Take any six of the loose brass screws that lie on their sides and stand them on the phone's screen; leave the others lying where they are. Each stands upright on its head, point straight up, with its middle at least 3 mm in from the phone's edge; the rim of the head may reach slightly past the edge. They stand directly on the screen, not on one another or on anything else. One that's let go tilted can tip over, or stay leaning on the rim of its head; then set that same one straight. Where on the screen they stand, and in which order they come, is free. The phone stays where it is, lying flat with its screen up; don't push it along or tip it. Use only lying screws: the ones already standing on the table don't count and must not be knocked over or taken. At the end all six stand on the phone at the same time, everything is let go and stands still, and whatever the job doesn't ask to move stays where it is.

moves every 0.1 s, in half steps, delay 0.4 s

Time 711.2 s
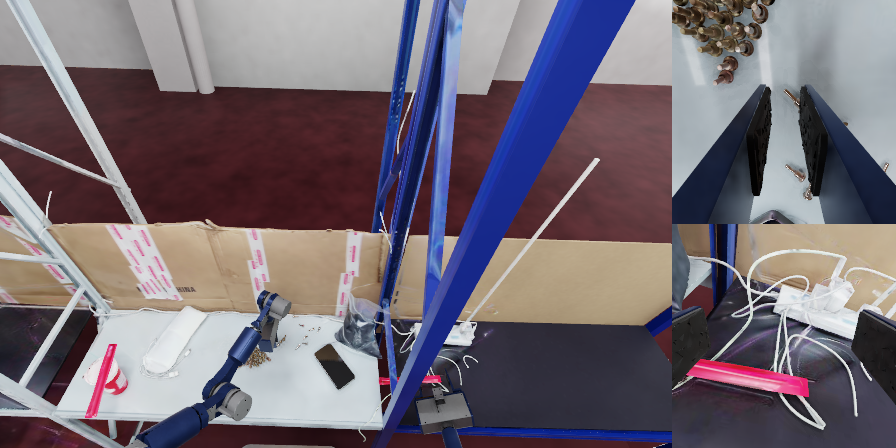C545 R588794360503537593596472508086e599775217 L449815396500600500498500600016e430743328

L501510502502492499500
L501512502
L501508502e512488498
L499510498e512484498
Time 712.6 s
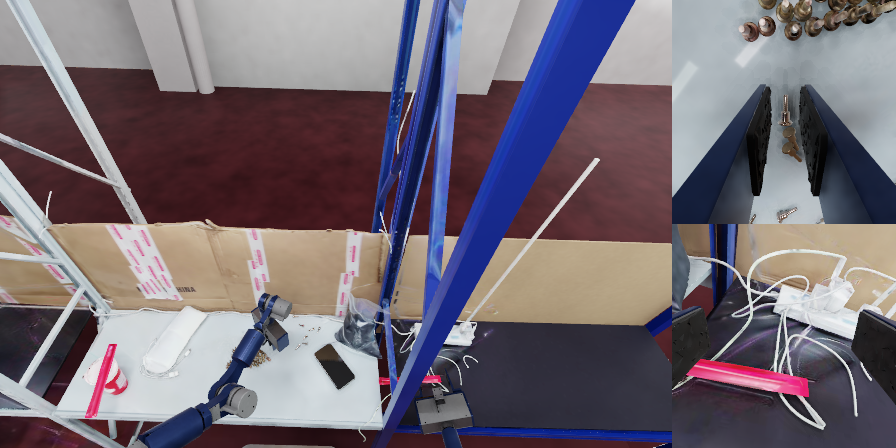C545 R588794360503537593596472508086e599775217 L450819396500600500431500572016e435741326

L500508500e501486504
L500508500e503486503
L501508502
L501508502
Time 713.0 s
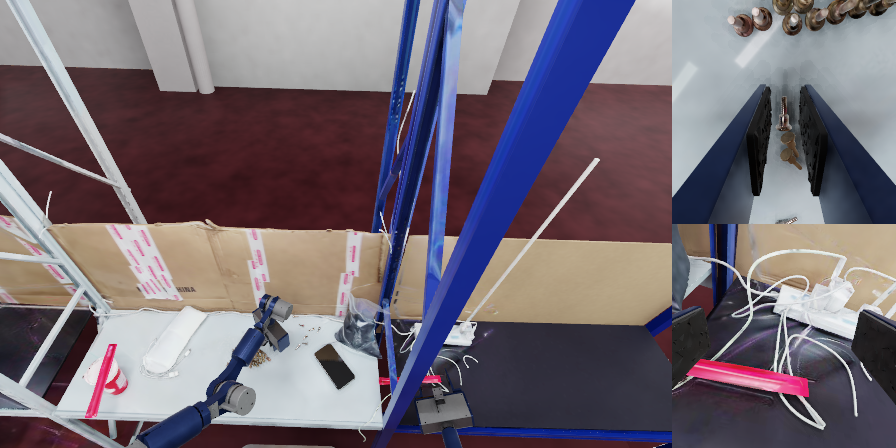C545 R588794360503537593596472508086e599775217 L450822396499600500431500572016e434740327

L502504499499498498495
L499502498499498498495
L500500500500500500493
L500502500500500500494
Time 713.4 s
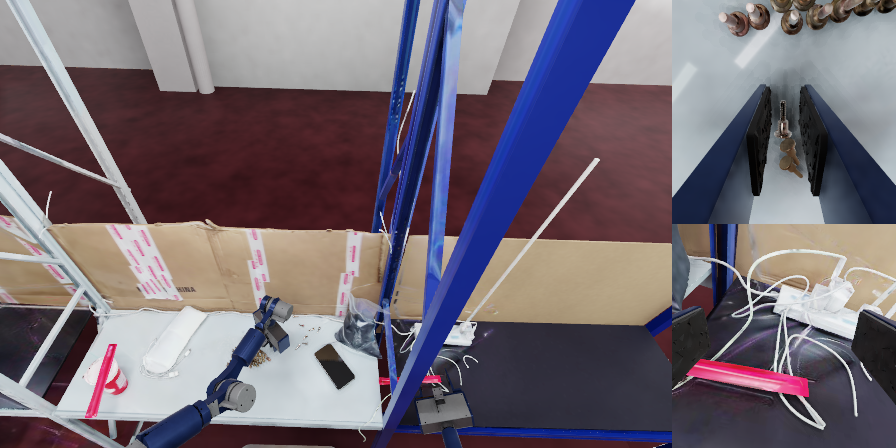C545 R588794360503537593596472508086e599775217 L450824396499600499431500572016e434739327

L500500500500500500495
L500500500500500500495
hold
hold
